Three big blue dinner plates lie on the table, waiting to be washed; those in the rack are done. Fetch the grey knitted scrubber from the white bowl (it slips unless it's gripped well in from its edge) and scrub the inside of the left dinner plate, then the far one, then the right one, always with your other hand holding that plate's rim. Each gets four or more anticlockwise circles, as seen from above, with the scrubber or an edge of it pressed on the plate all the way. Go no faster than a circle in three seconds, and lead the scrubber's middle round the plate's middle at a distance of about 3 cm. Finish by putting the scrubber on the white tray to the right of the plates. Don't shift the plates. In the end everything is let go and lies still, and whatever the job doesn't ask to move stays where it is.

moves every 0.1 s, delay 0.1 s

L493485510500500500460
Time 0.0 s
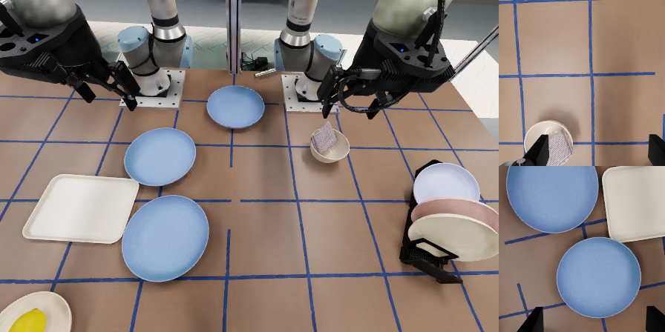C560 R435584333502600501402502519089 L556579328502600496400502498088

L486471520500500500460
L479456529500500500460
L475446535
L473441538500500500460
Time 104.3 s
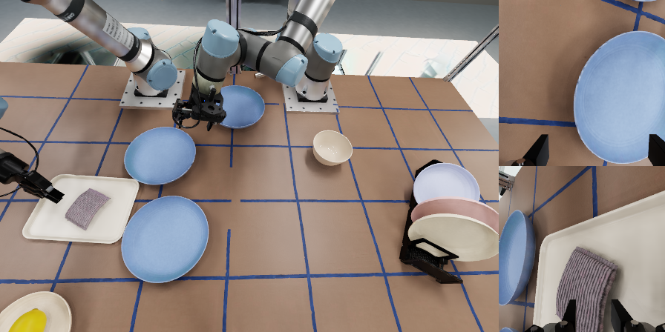C560 R363662308572559464436577498034 L462638364465593492409464478089

R479448499499500500540
R481439499499500500540
R483434499499500500540
R487431500500500500540
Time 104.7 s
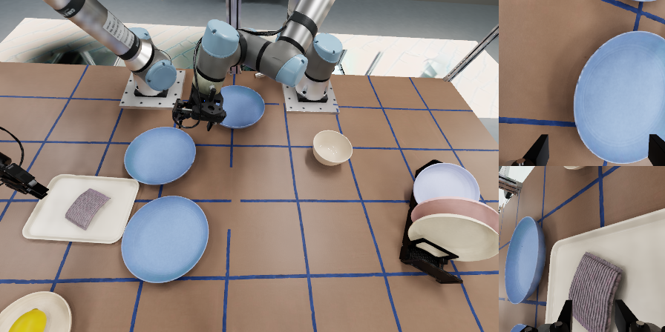C560 R358651308572559464436577498048 L462638364465593492409464478089

R489430500500500501533
R492446500500500501518
R495462500500500501515
R497478500499500501512
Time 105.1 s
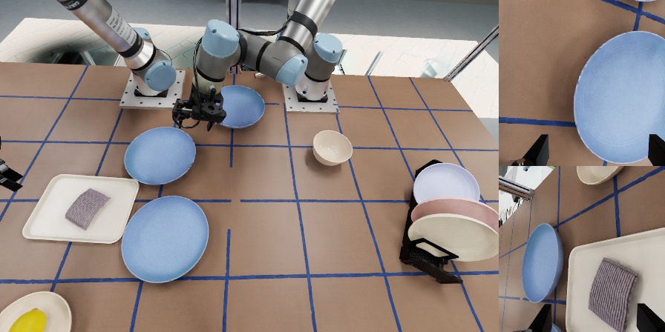C560 R356636308572559464436577498080 L462638364465593492409464478089

R498488500499500500505
R499493500
R499495500
R500496500
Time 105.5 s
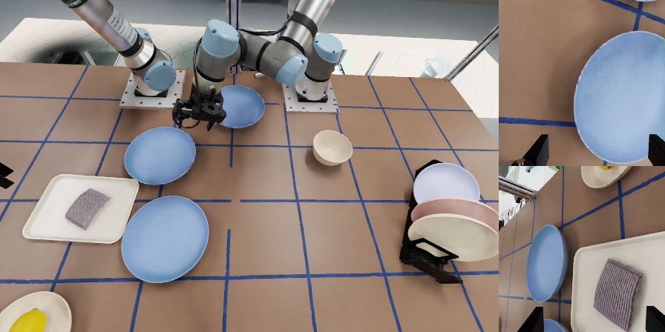C560 R355633308572559464436577498088 L462638364465593492409464478089

R500498500
hold
hold
hold
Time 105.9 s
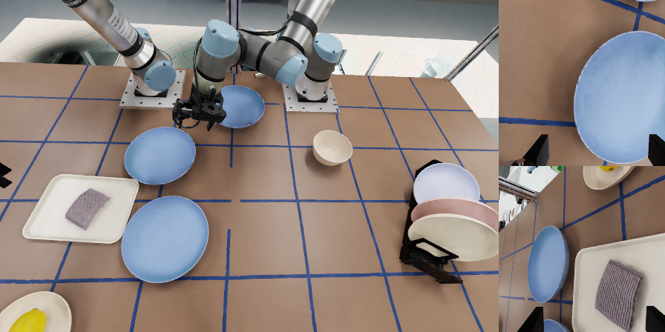C560 R355631308572559463436577497088 L462638364465593492409464478089

hold
hold
hold
hold
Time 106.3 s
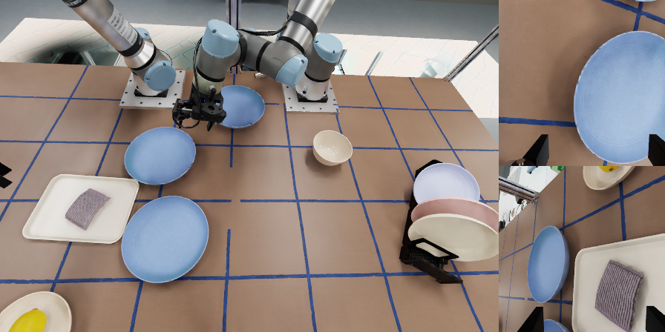C560 R355632308572559463436577497088 L462638364465593492409464478089

hold
hold
hold
hold
